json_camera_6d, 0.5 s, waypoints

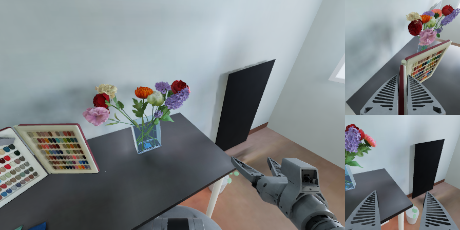R 282 162 498, 1 -20 98, 100 2 0, 119. L -523 76 437, 38 18 91, 87 26 -41, 22. Base. Camera 602, 0 -84 -54
{"right": {"position": [0.282, 0.162, 0.498], "rotation": [0.022, -0.979, -0.204, 1.000, 0.023, -0.001], "gripper": 0.119}, "left": {"position": [-0.523, 0.076, 0.437], "rotation": [0.311, -0.949, 0.058, 0.873, 0.262, -0.412], "gripper": 0.022}, "base": [0.000, 0.000, 0.000]}

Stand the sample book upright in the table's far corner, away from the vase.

{"right": {"position": [0.282, 0.162, 0.498], "rotation": [0.022, -0.979, -0.204, 1.000, 0.023, -0.001], "gripper": 0.119}, "left": {"position": [-0.626, 0.073, 0.497], "rotation": [0.149, -0.983, 0.111, 0.971, 0.124, -0.207], "gripper": 0.000}, "base": [0.000, 0.000, 0.000]}
